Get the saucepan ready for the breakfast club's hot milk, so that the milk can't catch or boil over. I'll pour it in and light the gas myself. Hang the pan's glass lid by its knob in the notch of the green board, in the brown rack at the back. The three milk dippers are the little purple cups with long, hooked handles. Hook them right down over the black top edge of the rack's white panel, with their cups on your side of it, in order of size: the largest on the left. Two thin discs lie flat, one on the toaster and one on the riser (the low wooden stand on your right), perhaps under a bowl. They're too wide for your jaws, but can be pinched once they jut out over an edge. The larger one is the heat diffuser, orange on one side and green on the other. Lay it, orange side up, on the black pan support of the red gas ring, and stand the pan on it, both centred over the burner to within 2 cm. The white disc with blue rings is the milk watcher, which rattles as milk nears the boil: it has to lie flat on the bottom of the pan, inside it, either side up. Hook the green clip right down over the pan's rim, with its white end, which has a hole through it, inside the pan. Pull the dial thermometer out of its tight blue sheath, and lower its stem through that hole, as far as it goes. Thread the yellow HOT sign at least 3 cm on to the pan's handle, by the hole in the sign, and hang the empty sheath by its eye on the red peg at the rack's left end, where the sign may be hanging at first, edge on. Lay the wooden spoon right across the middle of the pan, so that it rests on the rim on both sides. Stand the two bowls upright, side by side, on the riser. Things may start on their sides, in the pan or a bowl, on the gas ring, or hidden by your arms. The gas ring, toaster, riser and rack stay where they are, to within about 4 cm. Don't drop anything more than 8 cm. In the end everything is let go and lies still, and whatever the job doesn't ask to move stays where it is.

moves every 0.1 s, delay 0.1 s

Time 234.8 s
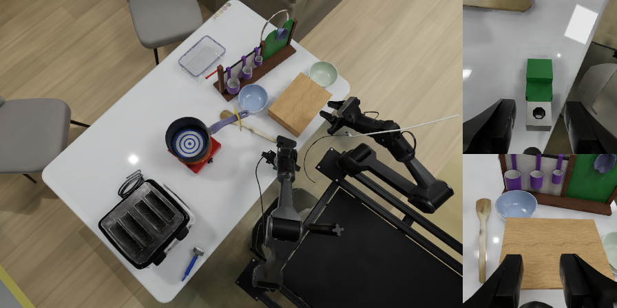C576 R586729349441555559567493574028 L550780308505599512591500458022

L500499500500500500479
L500499500500500500481
L500499500500500500481
L500499500500500500481
L499491500
L499482499
L496474499
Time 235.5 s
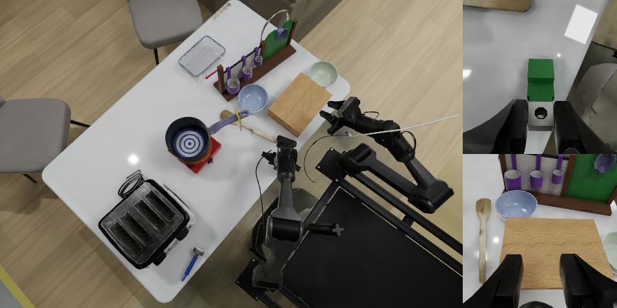C576 R586729349441555559567493574028 L550779308505599512591500458020

L493467500501499501490
L481457504505498501490
L469451507508496500490
L457446509512496499490
L452445510514496498490
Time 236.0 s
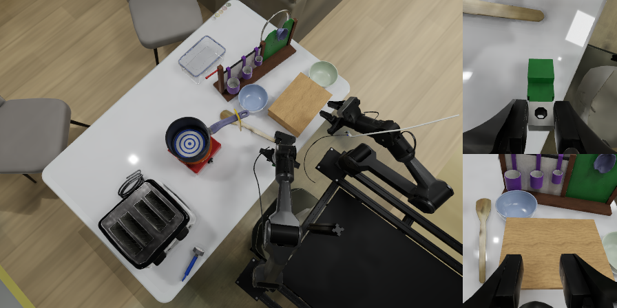C576 R586729349441555559567493574028 L543764310505598518592502461020

L453445508515496497490
L454445507516496496490
L455445506517497497490
L455445505518497497490
L454445505519496498490
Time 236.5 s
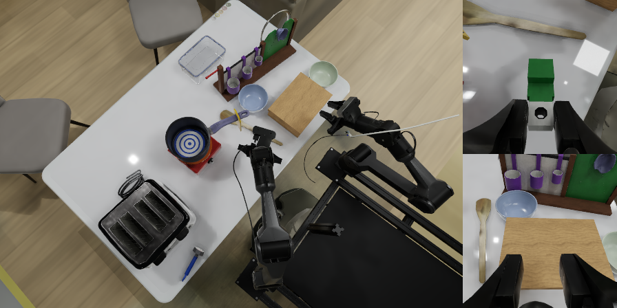C576 R586729349441555559567493574028 L523745313507593537594506467020

L453445506520496498490
L451446510521495498490
L449446514522494498490
L454453518521493498490
L459460521520493499490
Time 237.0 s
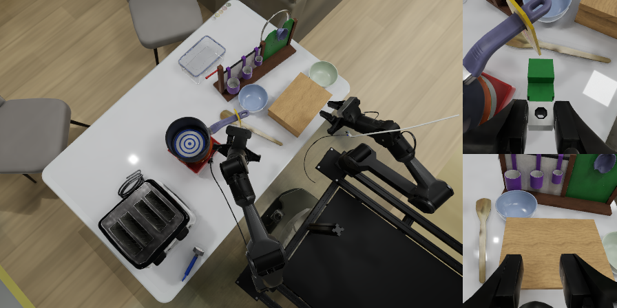C576 R586729349441555559567493574028 L504728314506583555596510475020

L463467524519493498490
L474477521515495498490
L473479522516495498490
L467477524518494498490
L461474528520493498490
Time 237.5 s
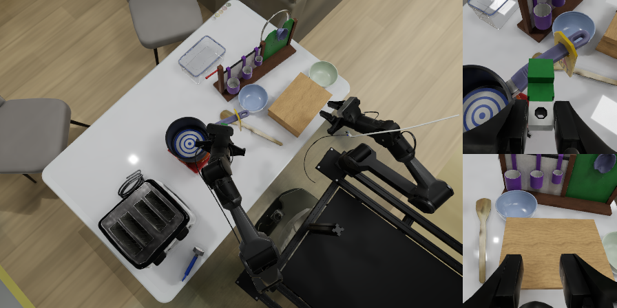C576 R586729349441555559567493574028 L490720320503572569598512484020

L470477522516494498490
L470481522516494497490
L466484523516493497490
L462484526518493496490
L459491526517492496490
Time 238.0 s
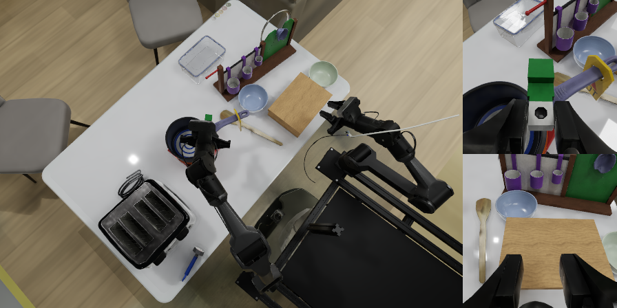C576 R586729349441555559567493574028 L479720326500564577599510491020

L463494524516492495490
L468494522514493496490
L476489517513494497490
L480487514512495497490
L484485512512495498490
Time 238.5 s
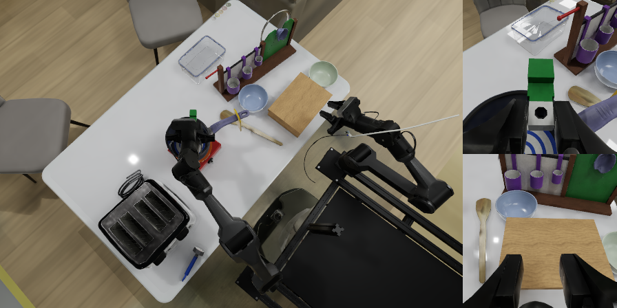C576 R586729349441555559567493574028 L466728334498557582600504499020

L486484511511496498490
L487483510510496499490
L489481508510496499490
L489480507510496499490
L490478507510496499490
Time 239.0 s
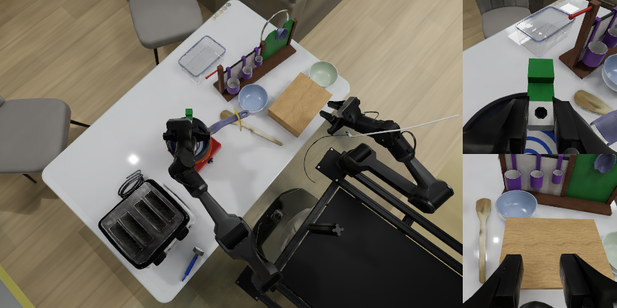C576 R586729349441555559567493574028 L463731336498555583600502501020

L490479507510496499490
L491479507510496499490
L493476506510496499490
L494474504509496500490
L495473503509497500490
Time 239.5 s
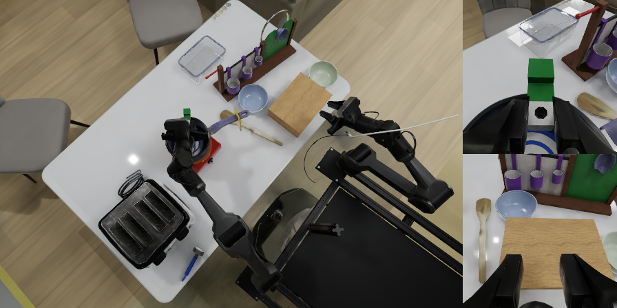C576 R586729349441555559567493574028 L461734337498554584600500502020

L496472503509497500490
L495472503509497500490
L496472503509497500490
L497476502507497501490
L499483501505498501490
L500488500503499501490
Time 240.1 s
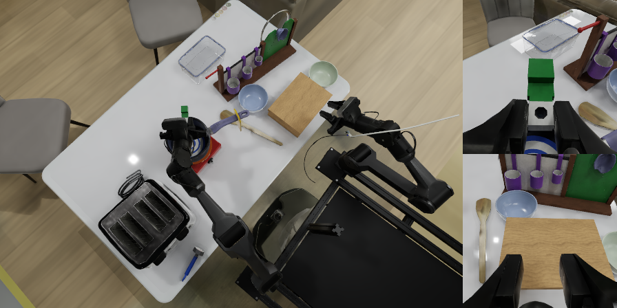C576 R586729349441555559567493574028 L459729338495549587600500505020

L501492500
L501498500
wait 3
L500508501499501500490
L500515501499502500490
L500515501
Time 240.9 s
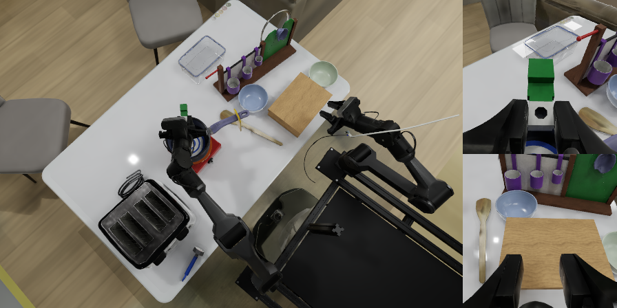C576 R586729349441555559567493574028 L460727338496547588600501505020

L500519502498502499490
L499519502
L499520503
L498519502
L499519503
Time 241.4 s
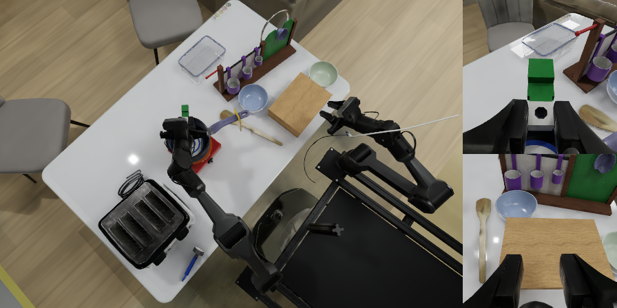C576 R586729349441555559567493574028 L460730339497548588600501503020

L500519503
L500520503
L500518503
L500516502
L500514501
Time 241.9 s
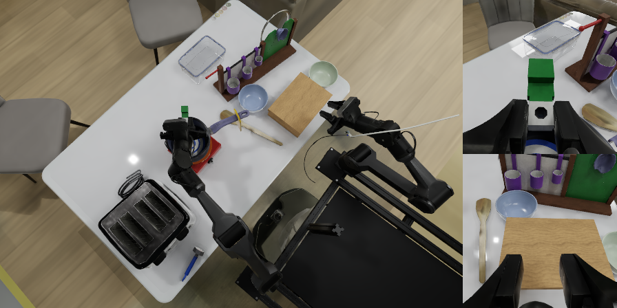C576 R586729349441555559567493574028 L459733339496548588600501504020

L500513501
L500513501
L500513501
L500513501
L500512501
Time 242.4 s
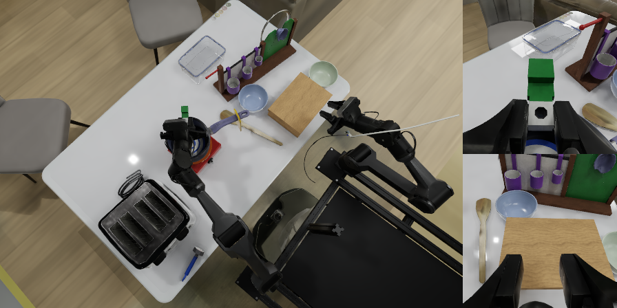C576 R586729349441555559567493574028 L459733339496548588600501504020

L500512500
L500511501
L500511501
L500510500
L500506500
L501502499
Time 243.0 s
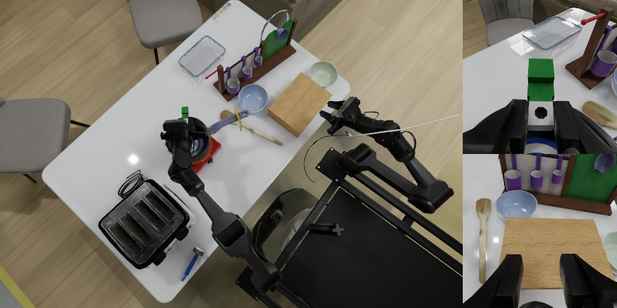C576 R586729349441555559567493574028 L459736340497549587600500503020

hold
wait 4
L501500500
L501501500
L501504501
L501507501
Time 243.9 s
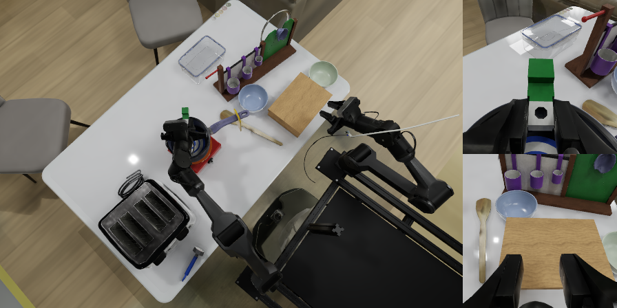C576 R586729349441555559567493574028 L459737340498549587600500503020

L501507501
L500507501
L499507501
L500508501
L500509500
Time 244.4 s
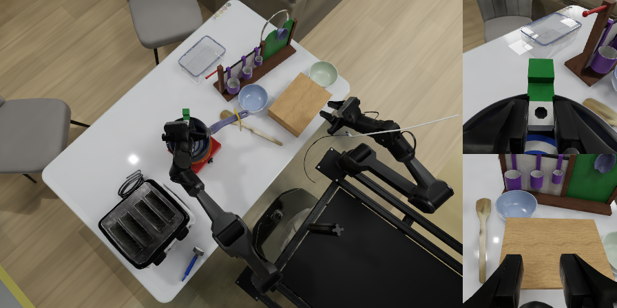C576 R586729349441555559567493574028 L459740340498548587600499503020

L500510500
L499510500
L499507500
L499505500
L499504500
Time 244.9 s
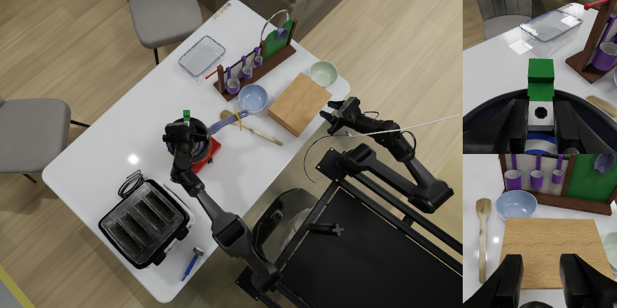C576 R586729349441555559567493574028 L459742340498548587600500503020

L499503500
L499503500
L499503500
L499502500
L499502500
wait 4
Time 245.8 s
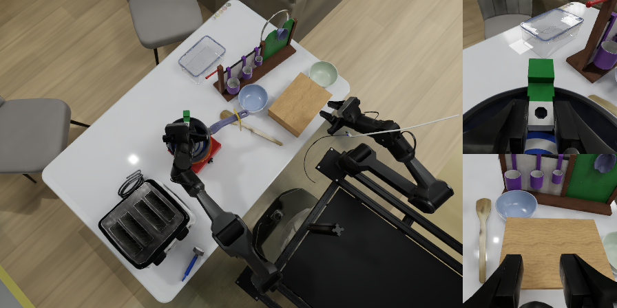C576 R586729349441555559567493574028 L459743340498549587600500503020

hold
L500500500500499501515
L500500500500500501515
L501499500500500501513
L502498500
L502498501
L502498500
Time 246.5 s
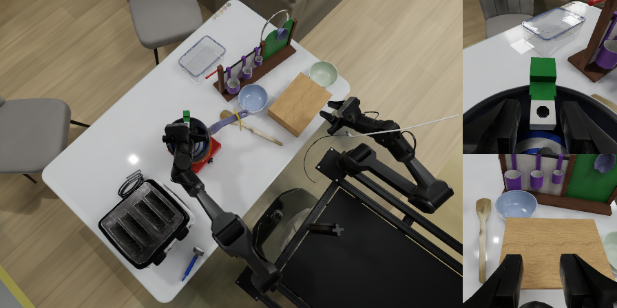C576 R586729349441555559567493574028 L459744339497549587600500504034

L502498500
L502496491
L502493482500500499500
L502489476
L500486473
L504479472
L510474473501502499500
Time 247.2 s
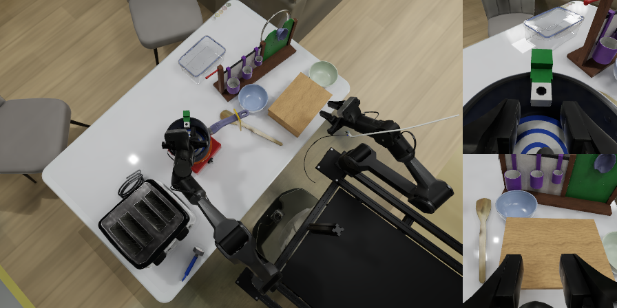C576 R586729349441555559567493574028 L459740332496549587600501505034

L518470466498504501500
L522470459495504503500
L523484456490504505500
L522498456487503505500
L519510460485503505500
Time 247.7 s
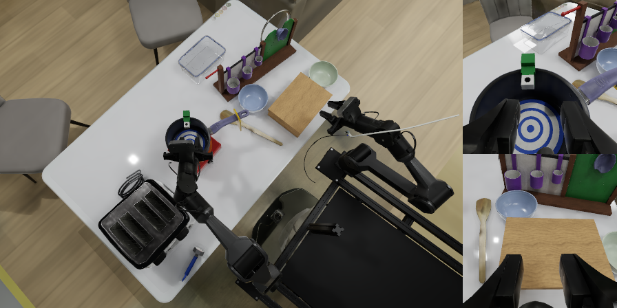C576 R586729349441555559567493574028 L467725315495553585600510500034

L517520461483503505500
L515526462482503505500
L512528465482502504500
L511532465482502504500
L511535465481503504500
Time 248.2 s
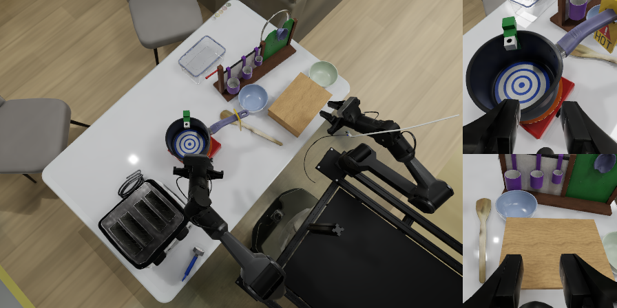C576 R586729349441555559567493574028 L474728299492568573598520492034

L510535467481503503500
L510537467480503503500
L510539466480503503500
L510539467480503502500
L509540466479503502500
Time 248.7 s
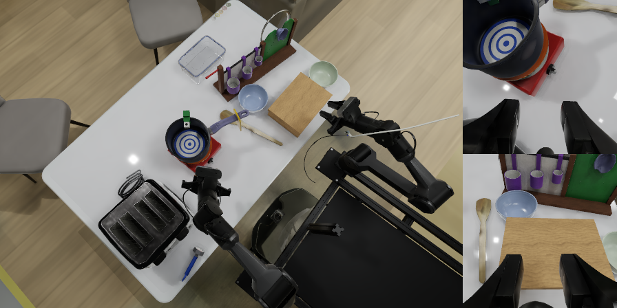C576 R586729349441555559567493574028 L479734285489580560595525483034

L509540465478503502500
L508541464478503502500
L507541463478503502500
L507541461477503502500
L506540461478502502500
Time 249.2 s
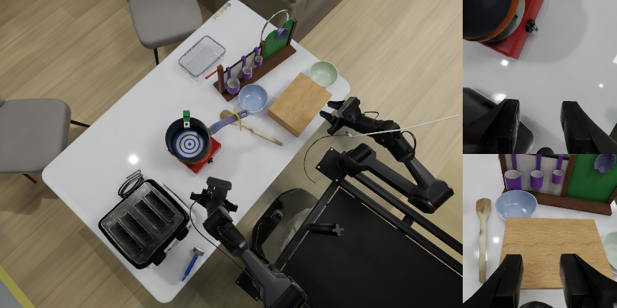C576 R586729349441555559567493574028 L485744270486591540592526472034

L504540459477502503500
L502540458476503503500
L501538459476503503500
L499538457474502503500
L496537454473502504500
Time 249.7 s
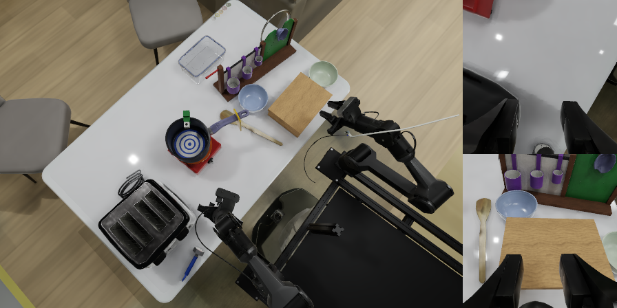C576 R586729349441555559567493574028 L488752256482596521589525463034

L495535456474502503500
L491534454474501505500
L488533452474501506500
L487531452474501507500
L482528456475502508500
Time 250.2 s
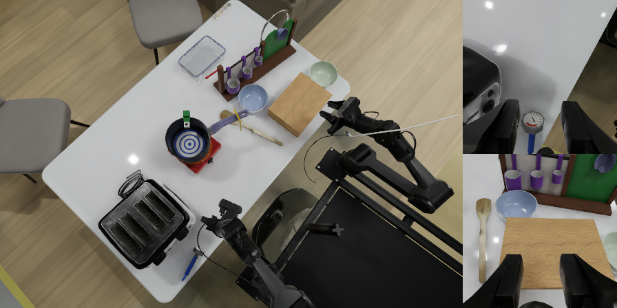C576 R586729349441555559567493574028 L488759242475597502587523457034

L479525461477502508500
L478523465479503508500
L481520471481502506500
L481519475482502505500
L481517477483502505500
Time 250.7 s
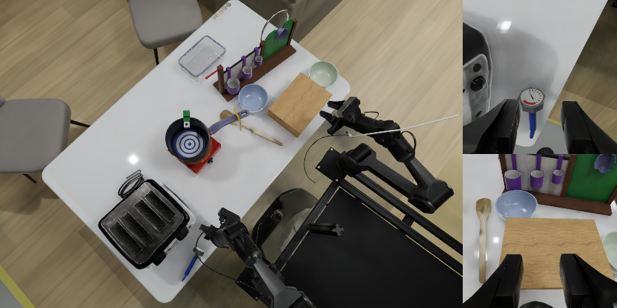C576 R586729349441555559567493574028 L484764233466593490584526452034

L482518478483503504500
L483518479483503503500
L484517480483502502500
L485517480483502502500
L485516480484502502500
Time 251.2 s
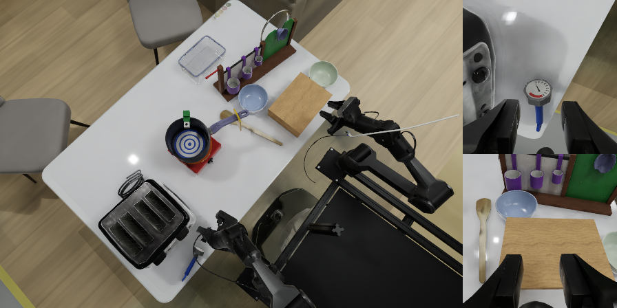C576 R586729349441555559567493574028 L480765230460591486581528449034

L486516480484503502500
L488515482485502501500
L491514483485502500500
L492513485486501500500
L493513485486501499500
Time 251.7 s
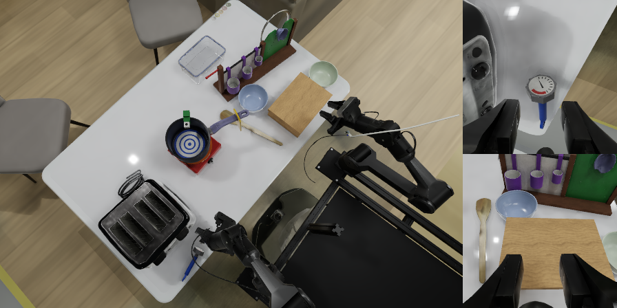C576 R586729349441555559567493574028 L478766229457589484580529448034

L493513485486501499500
L493513485486501499500
L494511487488502500500
L495507490491501500500
L497503493494501500500
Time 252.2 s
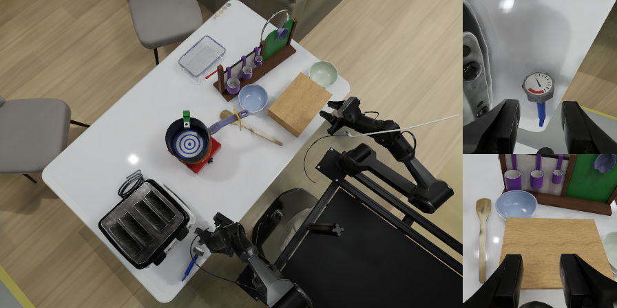C576 R586729349441555559567493574028 L476769226457587477579524444034

L498501496496500500500
L499500497
L500499498
hold
hold
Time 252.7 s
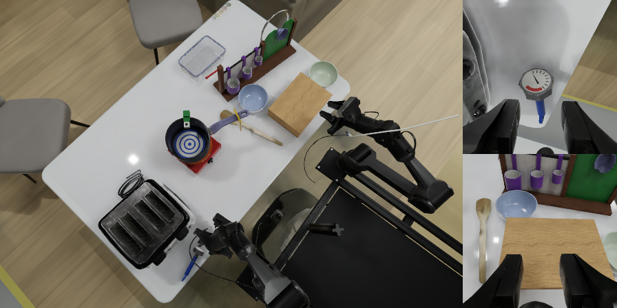C576 R586729349441555559567493574028 L476770225457587474579522443034

hold
hold
hold
L499499501501500500530
L500499501501500500530
L500500501501501500518
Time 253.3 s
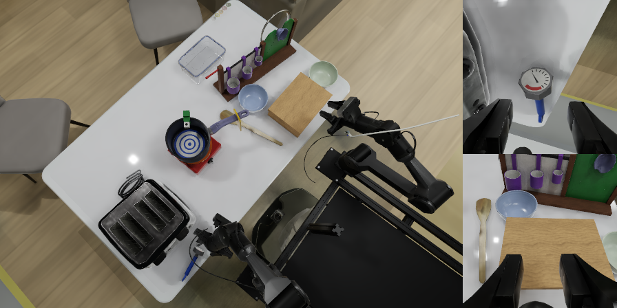C576 R586729349441555559567493574028 L476769225457587474580522444061

hold
hold
hold
hold
L496508499
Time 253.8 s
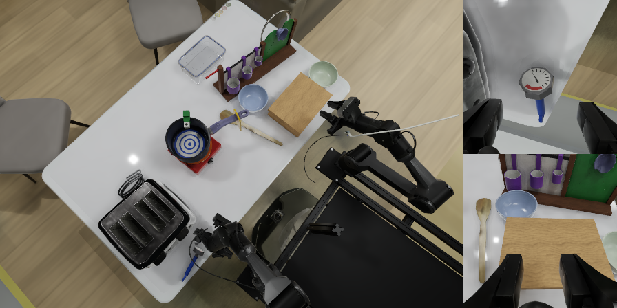C576 R586729349441555559567493574028 L476769225457587474579522443064

L491517496500499500500
L487524494
L487526493499499499500
L489521494
L492518495
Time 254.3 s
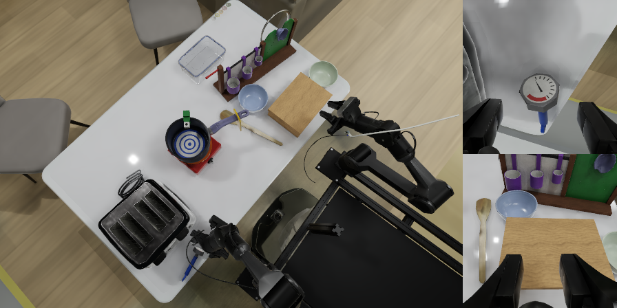C576 R586729349441555559567493574028 L471776224458587475580523444064

L494516495
L495514495
L497512495
L497511496500498500500
L498511496
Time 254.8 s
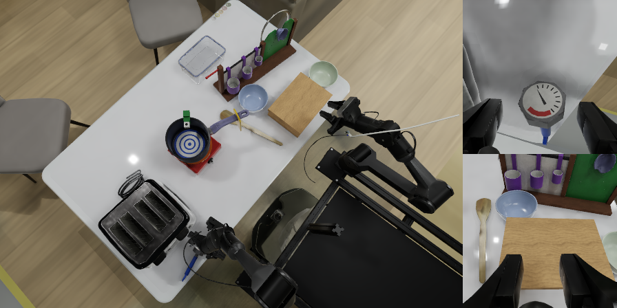C576 R586729349441555559567493574028 L469781222457587475580523444064

L498511496
L499509496
L500507496
L501505497499500499500
L502505497
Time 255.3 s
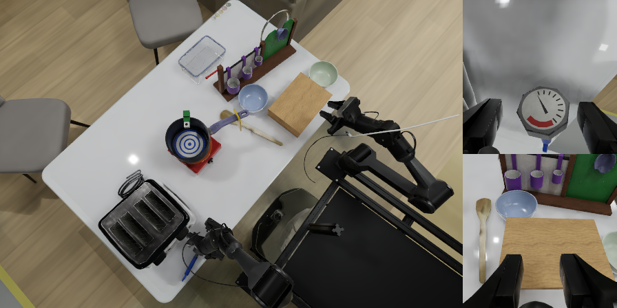C576 R586729349441555559567493574028 L468783222457587475580523445064

L502505497
L502505497
L502504497
L503503497
L503503498
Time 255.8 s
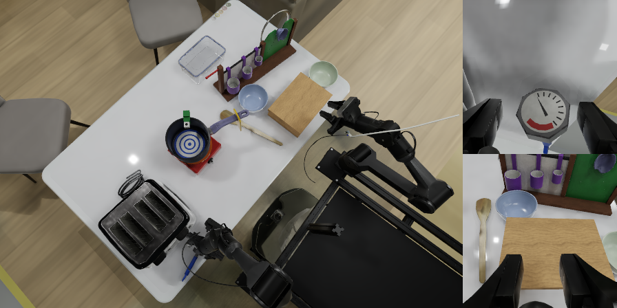C576 R586729349441555559567493574028 L468783222457587475580523444064

L503503498
L502502498
L501501498
hold
hold
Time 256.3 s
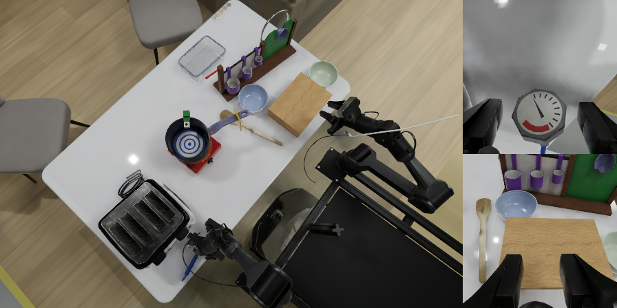C576 R586729349441555559567493574028 L468784221458587475580522445064

hold
R488494497494498504527 L500500500499500500460
R476489495488496507527 L500500500499500500460
R465484492483494510514 L500491500500500500460
R460482489480493511500 L499481500501500500460
R471487491485495508500 L499481500501500501460
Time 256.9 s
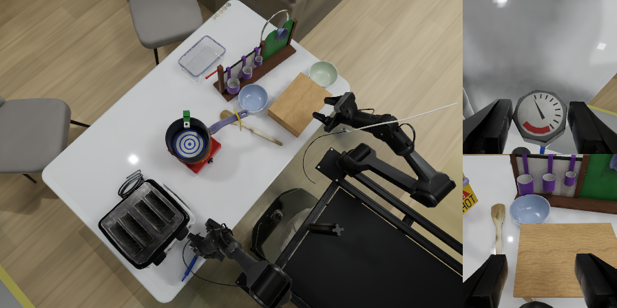C576 R579726349435558550564505577055 L468784221458587474580522444047

R471487489485494508500 L500478503502499501460
R468485488484494509500 L503477504503498501490
R473487488486494508500 L502480505503499500490
R471485487485494509500 L508480508506497500490
R468483485483493509500 L513480511509495500490
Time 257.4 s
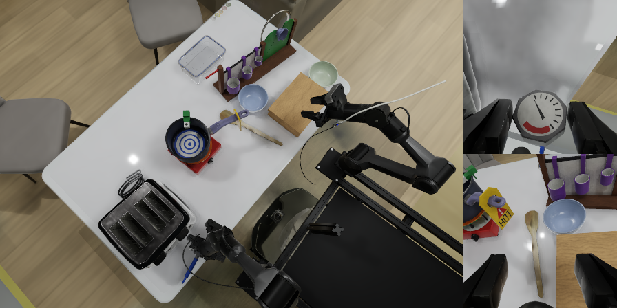C576 R566720346426559532556529577055 L470777221460588475582522447047

R473485486486493508500 L512483511508495500490
R471482484485493508500 L515481516512493500490
R468481482483492509500 L518479521515491501490
R474481483485492508500 L515482520514492501490
R471482483484492508500 L515482523517491501490
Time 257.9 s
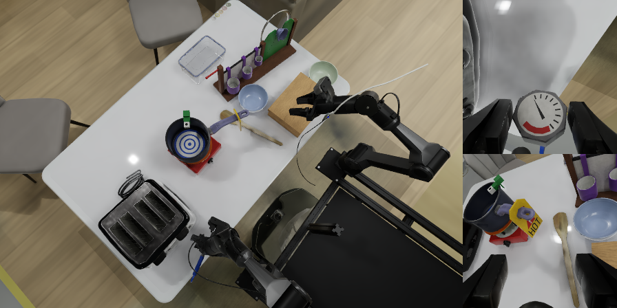C576 R552716345419556515548549573055 L477770225462591482587528460047

R467481483483491509500 L516481526519491501490
R474483484486492508500 L512483524517493502490
R472482483484492508500 L511482527519492501490
R468480482483490508500 L511481531521492501490
R475482483486491507500 L508484528518494501490
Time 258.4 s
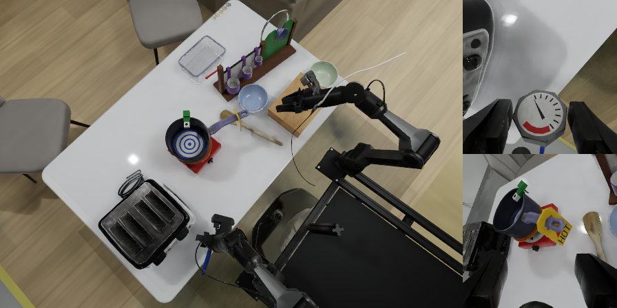C576 R539712345414552501540565565055 L483765231464593495591534477047

R473482483484491508500 L508482532520494502490
R470480482483491509500 L508480536522493502490
R476480481486491508500 L505482533520494502490
R489482480491493507500 L504480537523494501490
R501482479495494505500 L505477541526493501490
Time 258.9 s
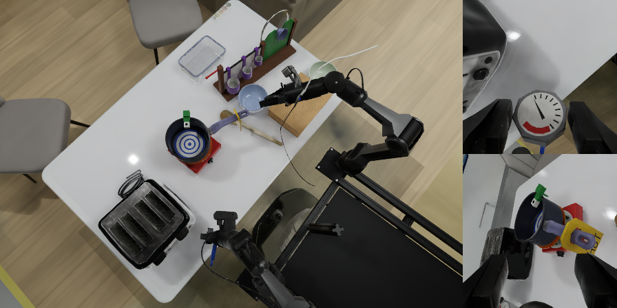C576 R527712346412546489534577554055 L487761238464593508593536493047

R505481478497494505500 L506473547529492500490
R506482479497494505500 L505471549531491499490
R506483479497494505500 L505471549531490498490
R506483479498494504500 L504470549532490498490
R506485482499495504500 L504469549532489497490
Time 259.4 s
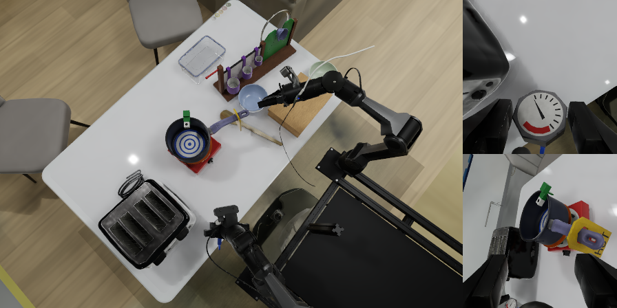C576 R526710344411544486531579553055 L491756250465589529593531517047

R505489487500496503500 L503467548532489496490
R503493492 L503466547532489495490
R501499496 L503465547532489494490
L502465546532488493490
L502464545532488493490
